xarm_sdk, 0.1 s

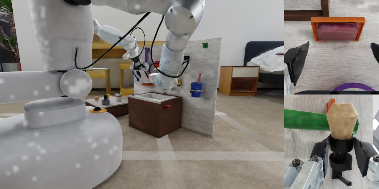R 577 -92 460, 77 55 31, -36 -1 93, 30. L 587 181 355, 53 3 -85, -7 100 -1, 81. Camera -212 -768 448, 62 76 -18, 77 -63 0
right.set_servo_cartesian([577.0, -92.4, 459.7, 71.8, 10.9, 122.0])
right.set_gripper_position(267)
left.set_servo_cartesian([586.8, 181.4, 355.0, -179.4, 31.8, -175.6])
left.set_gripper_position(725)

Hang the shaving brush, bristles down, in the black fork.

right.set_servo_cartesian([581.3, -103.6, 461.6, 72.0, 21.0, 122.1])
right.set_gripper_position(120)
left.set_servo_cartesian([586.7, 181.4, 354.8, -179.4, 31.8, -175.6])
left.set_gripper_position(722)
